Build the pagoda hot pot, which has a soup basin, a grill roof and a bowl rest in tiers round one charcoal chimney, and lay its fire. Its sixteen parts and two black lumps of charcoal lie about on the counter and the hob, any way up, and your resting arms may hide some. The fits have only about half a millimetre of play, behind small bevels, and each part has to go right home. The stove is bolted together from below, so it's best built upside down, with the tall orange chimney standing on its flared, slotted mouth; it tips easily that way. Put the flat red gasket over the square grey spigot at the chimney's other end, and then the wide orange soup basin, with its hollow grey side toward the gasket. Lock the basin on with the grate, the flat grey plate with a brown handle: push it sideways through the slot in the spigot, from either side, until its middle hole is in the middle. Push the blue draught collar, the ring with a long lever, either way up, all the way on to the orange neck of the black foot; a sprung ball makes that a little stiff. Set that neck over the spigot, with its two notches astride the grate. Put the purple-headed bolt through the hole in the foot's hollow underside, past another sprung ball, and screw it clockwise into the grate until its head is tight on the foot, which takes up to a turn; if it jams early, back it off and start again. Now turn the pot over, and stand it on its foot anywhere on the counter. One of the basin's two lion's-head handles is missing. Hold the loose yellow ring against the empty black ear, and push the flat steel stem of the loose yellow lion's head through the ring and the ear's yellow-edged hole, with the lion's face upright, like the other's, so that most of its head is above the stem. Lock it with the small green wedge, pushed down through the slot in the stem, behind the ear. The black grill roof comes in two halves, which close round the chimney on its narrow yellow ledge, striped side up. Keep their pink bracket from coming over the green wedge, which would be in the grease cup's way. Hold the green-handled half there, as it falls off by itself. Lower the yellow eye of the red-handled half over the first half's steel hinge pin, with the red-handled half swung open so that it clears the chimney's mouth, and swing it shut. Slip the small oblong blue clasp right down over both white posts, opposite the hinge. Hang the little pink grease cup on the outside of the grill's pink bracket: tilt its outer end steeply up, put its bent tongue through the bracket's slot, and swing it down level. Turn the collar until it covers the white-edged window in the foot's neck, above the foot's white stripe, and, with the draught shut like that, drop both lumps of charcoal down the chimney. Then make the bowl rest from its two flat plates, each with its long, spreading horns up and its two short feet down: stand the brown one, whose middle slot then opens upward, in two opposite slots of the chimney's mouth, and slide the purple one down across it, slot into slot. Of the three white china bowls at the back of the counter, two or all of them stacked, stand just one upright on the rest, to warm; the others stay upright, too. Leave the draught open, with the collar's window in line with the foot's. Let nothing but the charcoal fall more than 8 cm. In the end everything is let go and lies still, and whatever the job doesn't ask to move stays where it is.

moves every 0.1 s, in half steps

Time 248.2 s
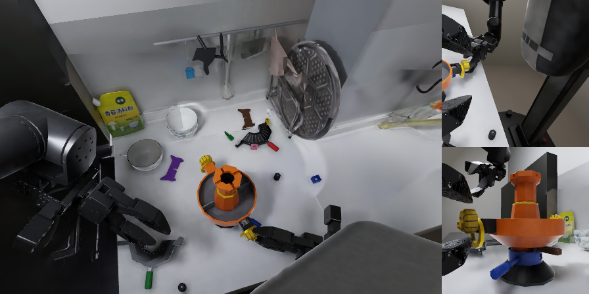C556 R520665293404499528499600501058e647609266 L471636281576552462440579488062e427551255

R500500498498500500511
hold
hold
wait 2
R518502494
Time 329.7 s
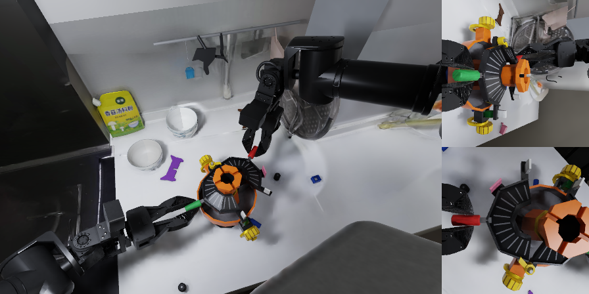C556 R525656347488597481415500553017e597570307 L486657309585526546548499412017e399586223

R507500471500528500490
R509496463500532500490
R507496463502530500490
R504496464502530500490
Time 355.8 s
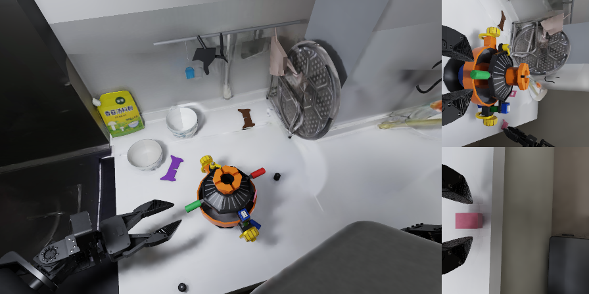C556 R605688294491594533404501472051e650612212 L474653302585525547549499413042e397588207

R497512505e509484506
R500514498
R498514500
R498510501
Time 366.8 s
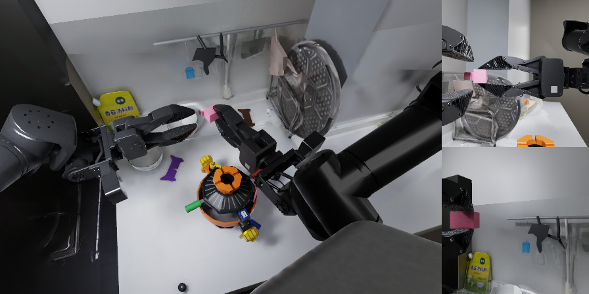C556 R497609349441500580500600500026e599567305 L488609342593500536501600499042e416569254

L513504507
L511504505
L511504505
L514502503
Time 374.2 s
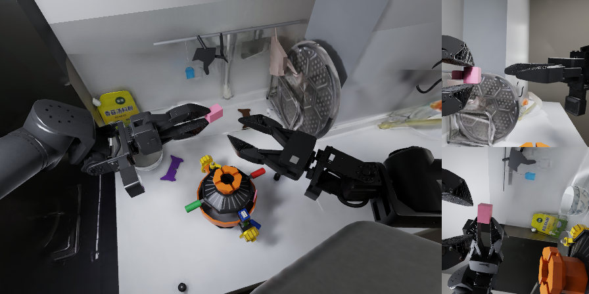C556 R508608334417510555446512417044e644583279 L495610345593500535501600499025e420570257

R509500498467494519500
R510500500467494517500
R508500500465496516500
R508498500465496516500 L500500500512500509490
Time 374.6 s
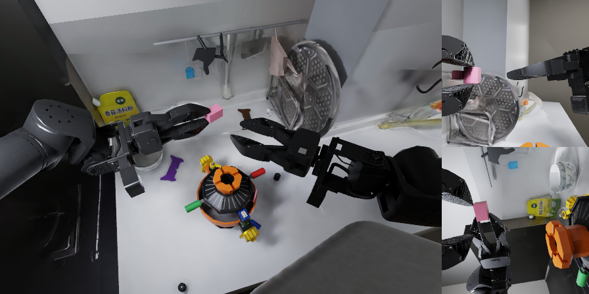C556 R509608333414513549450483415044e646584275 L495610345593501536499600501025e419569257

R509496498467494517500 L500500498525502516490
R510494502468496515500 L502494490531504516490
R508496502468496513500 L503494488530504513490
R506496501482498508500 L502494490519502508490
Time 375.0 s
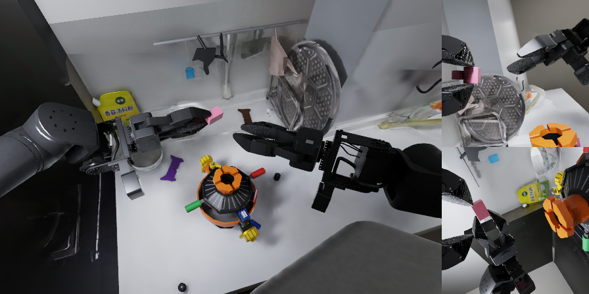C556 R510608332410514542456459420044e648584273 L495610344594504534488597520025e418567254

R505498503486500505500 L504496493513502505490
R504498499484498507500 L502498490513502507490
R504496499486498507500 L502498490513502507490
R506498501486498505500 L502498490513502507490
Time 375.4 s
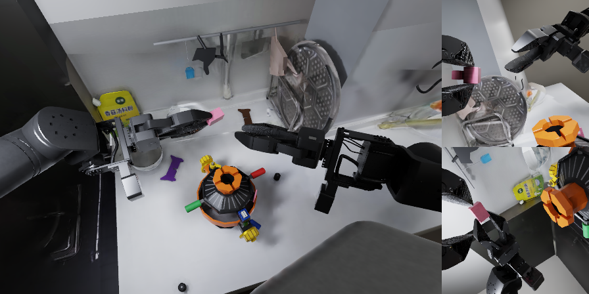C556 R510607332409515539459448425044e648584272 L496610343594506533483594530025e416566252

R504500501489498504500 L502500492511502505490
R503498503489500504500 L502498492509502504490
R504498501489498504500 L502498490509502504490
R504496501489498504500 L502496490511502505490
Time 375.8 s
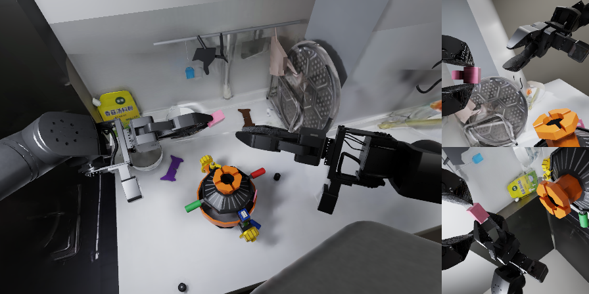C556 R511607332408516537462441429044e649584272 L496610341594507533480591537025e415565250

R505498503489500504500 L502498490511502507490
R504498501489500504500 L502498492509502506490
R504498501489498504500 L502498492509502504490
R502498500493498504500 L501500494507502504490
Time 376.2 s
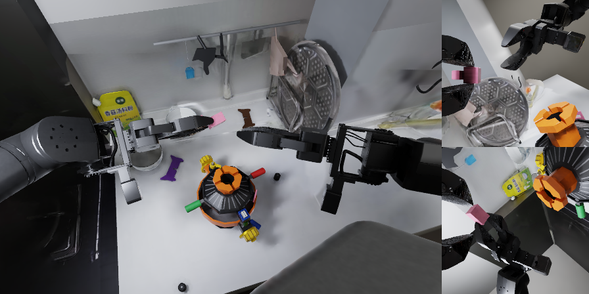C556 R511607331407516534464434434044e649583271 L496610340594509532477587543025e414565248

R503498503 L501500496
hold
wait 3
R504502499483498504500 L503498486515502506490
R505500497467496509500 L506498475528504513490
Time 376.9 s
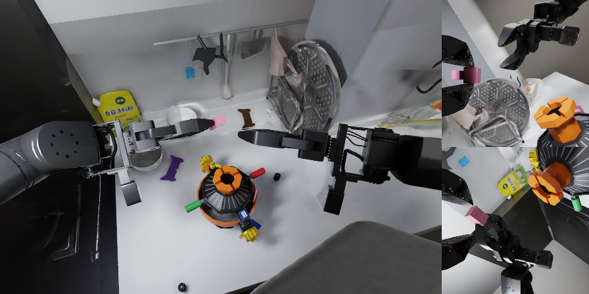C556 R512608331407517531467427441044e649583271 L497610338594510531474582551025e413565247

R505494503482500506500 L505498481517504508490
R504492501483500504500 L504498482517504508490
R505496495472496506500 L506500477523504514490
R506494501480498506500 L505500481516504510490
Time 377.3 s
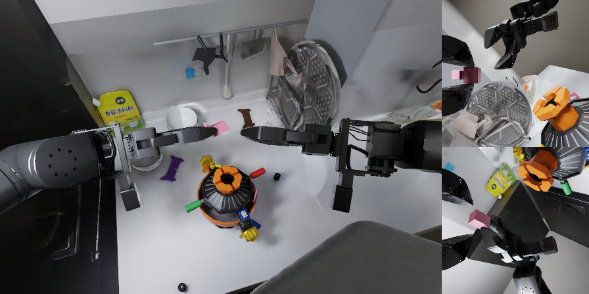C556 R513607330405518527471416454044e649583271 L498610334595513530470572563025e410564242

R503494503478498505500 L505500481519504508490
R503496497470496505500 L504502476526506512490
R503494503481498504500 L503502480517504508490
R504496501481498504500 L502500482517504508490
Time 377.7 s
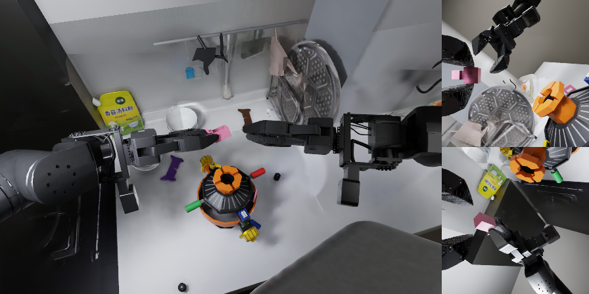C556 R514607329404519522475408469044e649582272 L499609329595515528469559574025e408564239

R503498497474498504500 L503504480522504511490
R502498500479500503500 L502502482518504510490
R502498499479498501500 L502502482516504510490
R503498497475496502500 L502500484520506509490
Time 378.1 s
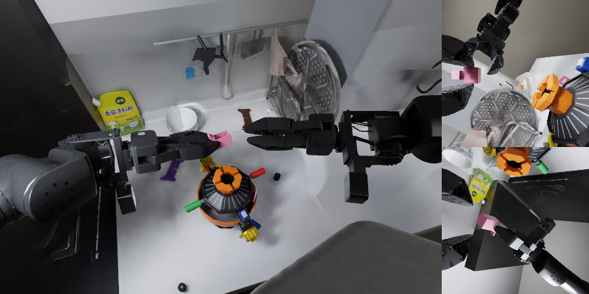C556 R514607328403520517478403486044e648582273 L500609326595518527467544583025e406565235

R504496501477498503500 L502502484519506508490
R501500502487500501500 L502504492509502504490
R500502500485500501500 L501502494511502507490
R501502496477498501500 L500504490518504510490
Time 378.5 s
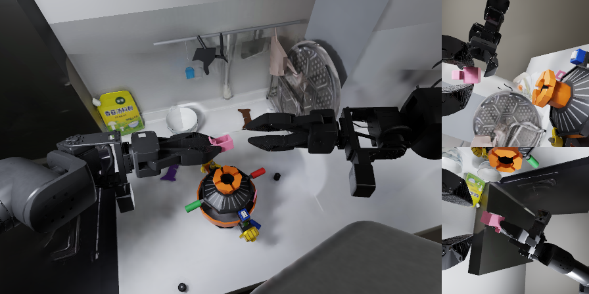C556 R515606328403520513480402500044e647582274 L500610323594521526468533589025e405565234

R503502497475498500500 L500500490520506509490
R502502500486500499500 L499502494511504505490
R502502499482498500500 L499502494513504505490
R501502496473498500500 L502504492520506509490
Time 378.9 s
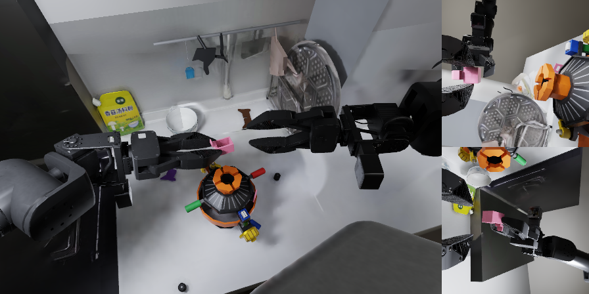C556 R515606328403521509480403515044e646581275 L501609322594522525471519594025e405565232

R502504500477498501500 L501504494519506508490
R501502496473498500500 L499502496520506511490
R503504497464498498500 L499502496528508513490
R503502495461498499500 L498500500517506506490
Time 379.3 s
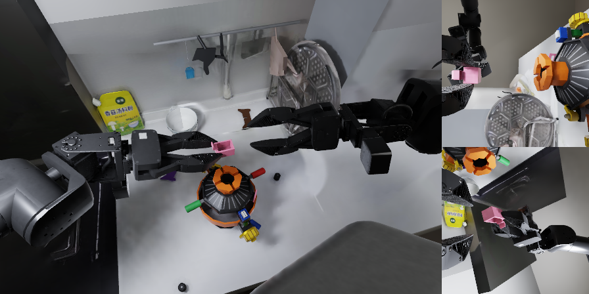C556 R516606327403523503480409537044e645581277 L501609320594525523475501597025e404566232

R503502497461500499500
R501504494462498497500 L500504502
R501504496462498497500
R500504498462500495500
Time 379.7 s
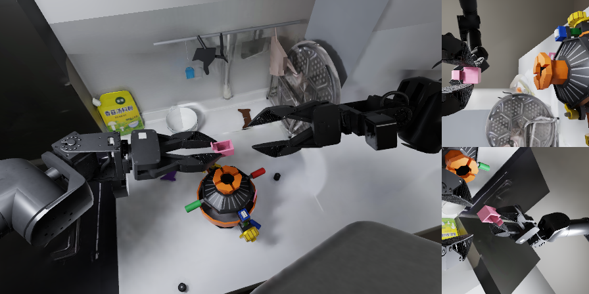C556 R516606326403524495479424562044e644581278 L501609320594525523476501597025e404566232

R500506498462500495500
R497502495462500495500
R497502495463500493500
R497498493464500494500
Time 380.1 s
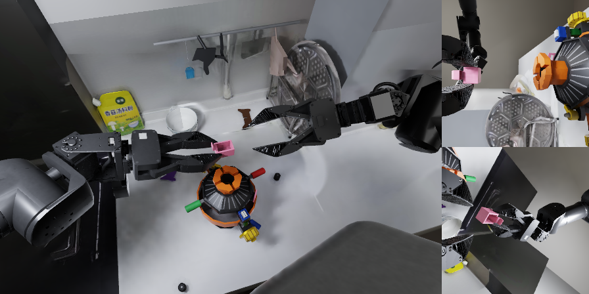C556 R516606326404525489477446581044e643581279 L501610320594525523476501597025e404566232

R497498493464500494500
R496500493463500493500
R495500495463500493500
R495500495463500491500
